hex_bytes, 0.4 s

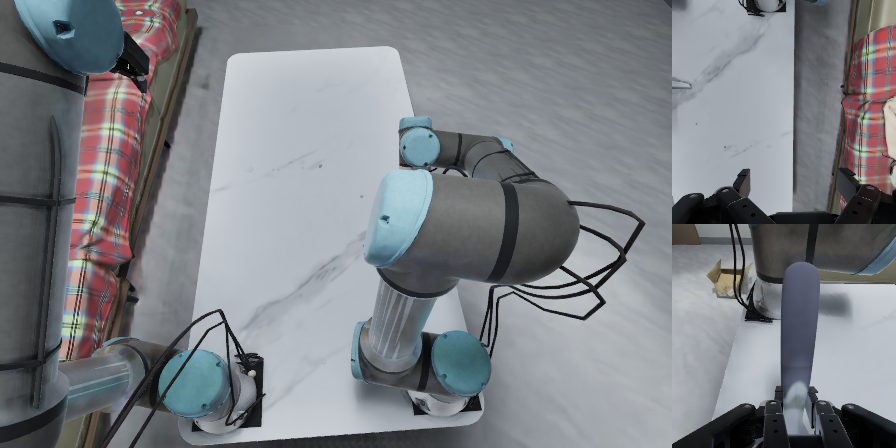R 190 857 451, 4 75 -66, -100 0 -7, 25. L -351 393 493, -2 96 29, -100 0 -7, 88. Camera 961, -1 85 52, 100 1 0

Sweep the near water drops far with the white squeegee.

7277FE74A800800800FE8800800800800800800000
